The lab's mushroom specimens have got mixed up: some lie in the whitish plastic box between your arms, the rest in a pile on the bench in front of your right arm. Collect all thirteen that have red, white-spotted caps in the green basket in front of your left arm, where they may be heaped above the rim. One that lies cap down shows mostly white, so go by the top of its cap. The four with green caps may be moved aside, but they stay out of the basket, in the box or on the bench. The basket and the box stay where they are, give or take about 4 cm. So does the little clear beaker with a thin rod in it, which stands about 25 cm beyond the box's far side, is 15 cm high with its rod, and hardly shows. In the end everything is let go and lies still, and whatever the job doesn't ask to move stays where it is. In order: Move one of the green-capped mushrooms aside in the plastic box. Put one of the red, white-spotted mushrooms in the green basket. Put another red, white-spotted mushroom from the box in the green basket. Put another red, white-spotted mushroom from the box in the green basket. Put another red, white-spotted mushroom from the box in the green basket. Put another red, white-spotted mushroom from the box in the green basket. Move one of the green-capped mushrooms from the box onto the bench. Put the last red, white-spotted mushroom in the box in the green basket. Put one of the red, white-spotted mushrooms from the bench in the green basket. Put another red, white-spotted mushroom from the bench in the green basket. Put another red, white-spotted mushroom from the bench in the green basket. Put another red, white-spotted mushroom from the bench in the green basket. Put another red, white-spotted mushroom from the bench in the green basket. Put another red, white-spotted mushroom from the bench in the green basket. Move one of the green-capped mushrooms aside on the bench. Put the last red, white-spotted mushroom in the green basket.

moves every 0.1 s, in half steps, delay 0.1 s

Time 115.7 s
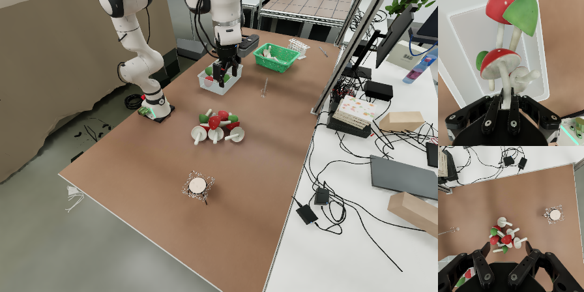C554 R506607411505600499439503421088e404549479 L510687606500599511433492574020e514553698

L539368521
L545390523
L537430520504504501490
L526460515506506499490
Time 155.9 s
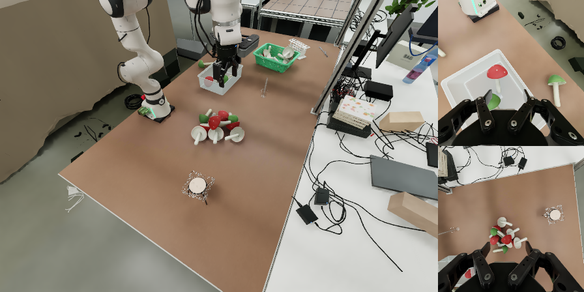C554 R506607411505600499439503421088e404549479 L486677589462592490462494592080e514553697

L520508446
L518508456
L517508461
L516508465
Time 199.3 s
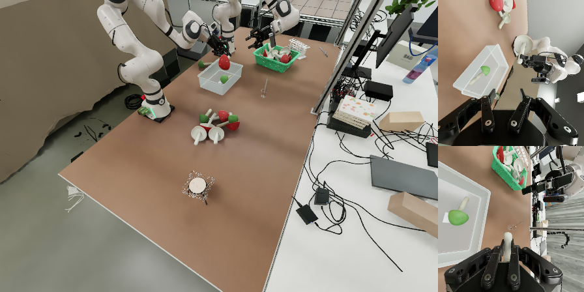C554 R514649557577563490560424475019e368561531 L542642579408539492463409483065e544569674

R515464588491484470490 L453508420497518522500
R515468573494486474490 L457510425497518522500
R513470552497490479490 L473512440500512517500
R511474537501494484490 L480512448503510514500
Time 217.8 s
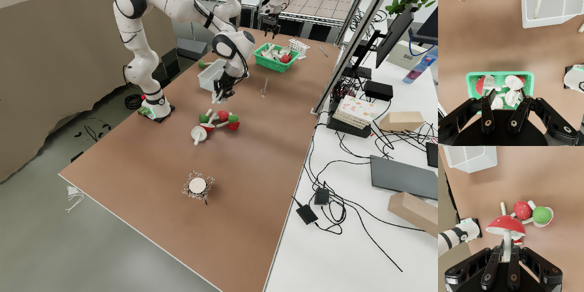C554 R494661459459591505576537447019e414552483 L593652629503599514424494565066e523550712

R521488565501524513490 L433476471497514501500
R517490553501520513490 L447480478497512501500
R520490560501520513490 L441476472496514499500
R520490567503522514490 L438472467496516499500
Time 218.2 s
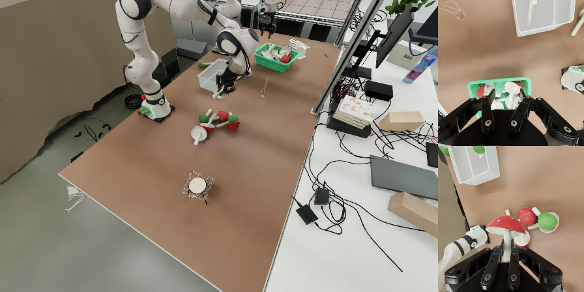C554 R495659468455589510569542441019e418553484 L585649624504599512429494570066e521550714

R518492551501520513490 L449478475497512501500
R518490558501520513490 L444474469497514501500
R521488565500524514490 L440472464497514501500
R517492553499520512490 L453478473498512499500
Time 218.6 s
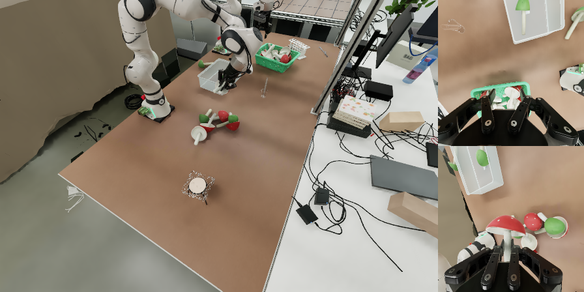C554 R497658478451586517561547436019e421554484 L577646618503599510434494575066e519550714

R518490558501520513490 L446474468498514499500
R518490566503524514490 L442472465497514501500
R517492550501520513490 L454476471497512501500
R519492557501520513490 L448474467497512501500
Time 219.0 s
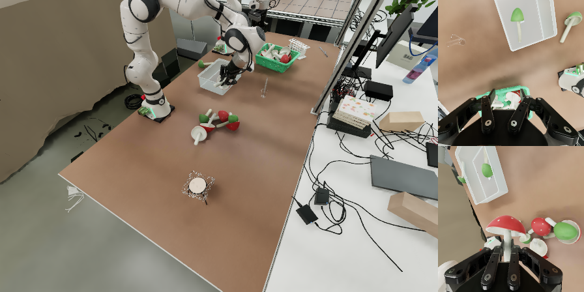C554 R498656488449583524552552432019e423555485 L568643613503600509439495579066e518550714

R521490565500522514490 L443474463498514499500
R517494553499520512490 L454478471498512499500
R520492560500520514490 L449478465498514499500
R520490567502524516490 L443476459497514501500
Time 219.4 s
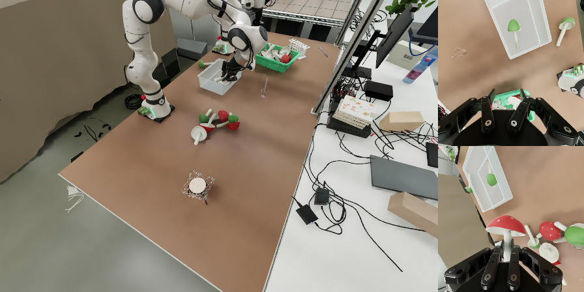C554 R500654497447579530543555429019e426557485 L560639608504600508445496583066e517550714

R516492552501520513490 L456482468497512501500
R518494558500520514490 L451480462497512501500
R518492566502524516490 L445480456497514501500
R516494552501520513490 L457486464500512500500
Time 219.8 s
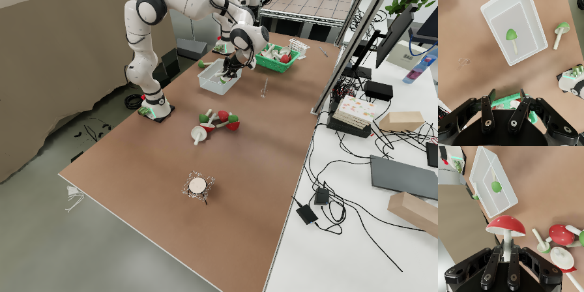C554 R501652507446575537532560426019e428558486 L552636603504600505450497587066e516550713

R518494558500520514490 L450484459500514500500
R518492566499522516490 L445484453500514500500
R516494552498518513490 L458488462500512500500
R517494560500520514490 L452486457500514500500
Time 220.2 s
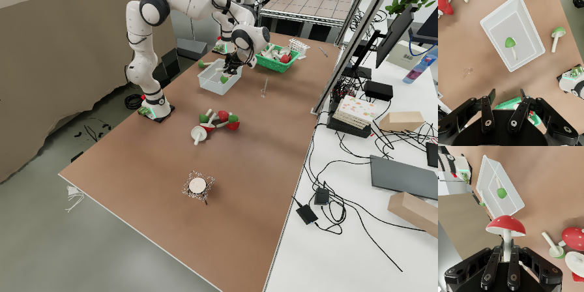C554 R503651516446571544522563425019e430559487 L544633597504600504457498590066e516550711

R518494566502524516490 L445484453499514502500
R516496552501520513490 L457486461499512502500
R517496557500522514490 L451484455497512501500
R520496567499524516490 L446482451497514501500
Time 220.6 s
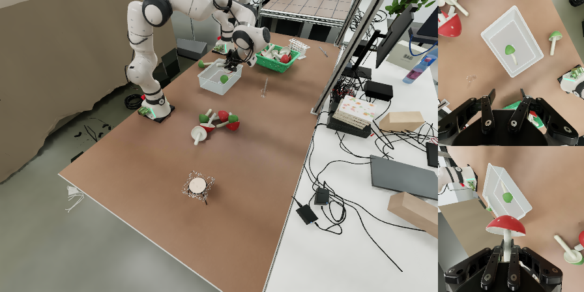C554 R504649525446567551511565425019e432560488 L536630592503600503463499593066e516550708

R520498552498520513490 L459488460500512500500
R522500561498520513490 L450486456500514500500
R524500567500524514490 L444484450499514502500
R524504553499520512490 L458488459500512500500
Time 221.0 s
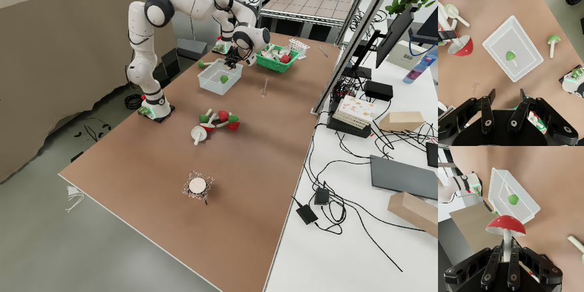C554 R505647535446562557500567426019e433561488 L528627586503600501469500595066e516551705

R524504560499522512490 L451486455499512502500
R526504568499526512490 L446484448499514502500
R523506555498522511490 L459488457500512500500
R522506561498524511490 L451486455500512500500
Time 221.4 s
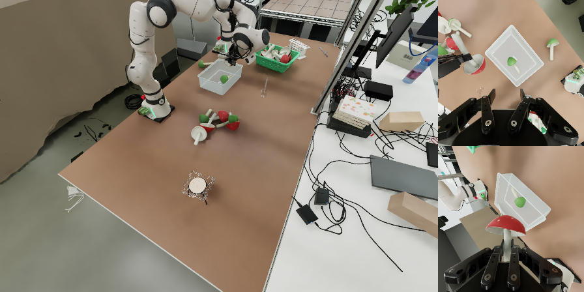C554 R508646545448558563489569428019e434561489 L520625581502600500476500597066e515552701

R522506568498526513490 L446484448497514501500
R519508554499522512490 L459488457498512499500
R516510562498524513490 L454486454498514499500
R515510563498524513490 L455486452498514499500
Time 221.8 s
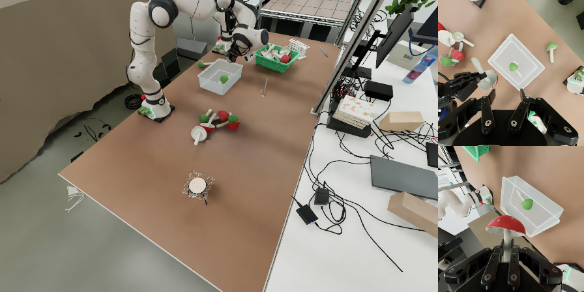C554 R510644554451554569480570431019e434562491 L512622575501600499482501598066e515553696

R515512553498522513490 L464488456498512499500
R511512551498520511490 L473490462499508497500
R513512545498520511490 L483494469499506497500
R512510542498520511490 L487494472499506497500
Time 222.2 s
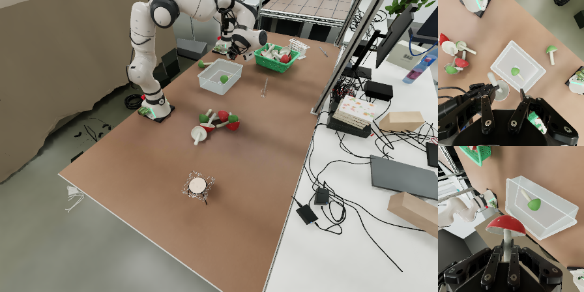C554 R511643562454550574471570434019e435562492 L505621571500600498487502599066e515554692

R510512536496518509490 L492496476498506496500
R508512527497516508490 L496498481499504494500
R507514522496514507490 L503500485
R506514519496512507490 L506500487
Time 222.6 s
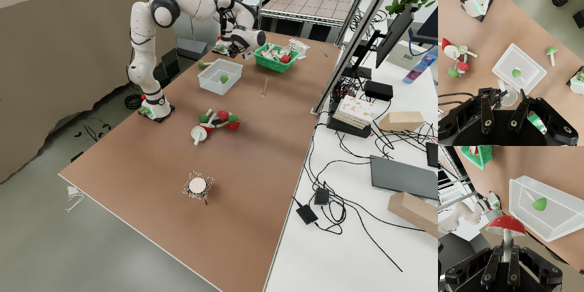C554 R512643567457548576465569437019e435562493 L503620569499600498490502599066e515555690

R506514519496512507490 L510500490
R505512521496512507490 L511502491
R507514522496512507490 L511502491
R506514516496512507490 L510502492
